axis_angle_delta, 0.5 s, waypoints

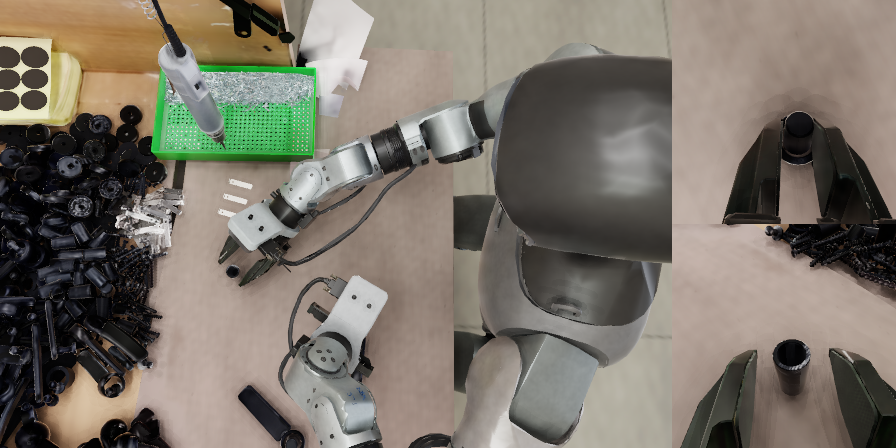R 337 94 28, 45 79 -41, 87 -50 -2, 38. L 152 110 33, -16 -48 -86, -97 25 5, 16. Camera 167 162 756, 7 -23 -97, -95 -30 0

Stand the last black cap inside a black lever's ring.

right position: 0.0 0.0 -0.2; rotation: -0.98 -0.21 -0.02 0.3; gripper: 0.0
left position: 0.5 0.6 -0.4; rotation: -0.99 0.14 0.03 16.2; gripper: 0.0
